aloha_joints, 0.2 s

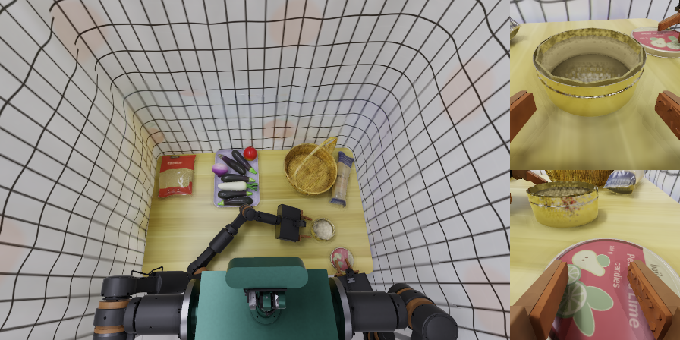R joints 35 -115 -61 -125 -68 -47 65, 146 -336 23, 94 12 -33, 12 -99 0, 36. L joints -104 -119 132 -76 142 -62 -115, 290 -209 35, -13 -91 -39, -99 15 0, 71. Camera 68 19 1155, 41 0 -91, -1 -100 -1
[-1.823, -2.085, 2.311, -1.335, 2.473, -1.086, -2.004, 0.99, 0.608, -1.999, -1.068, -2.189, -1.186, -0.826, 1.140, 0.50]

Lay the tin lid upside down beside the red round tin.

[-1.823, -2.085, 2.311, -1.335, 2.473, -1.086, -2.004, 1.00, 0.574, -2.007, -1.058, -2.171, -1.145, -0.862, 1.096, 0.50]
